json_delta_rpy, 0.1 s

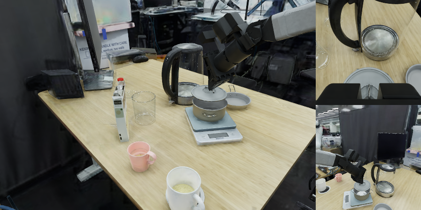R 566 -16 139, 70 -18 -69, -24 -97 0, 2. Camera 207 536 443, 66 -57 -50, -67 -74 -4

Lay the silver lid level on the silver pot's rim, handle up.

{"arm": {"position": {"x": -0.4, "y": -0.2, "z": 0.3}, "grip": 0.00}}
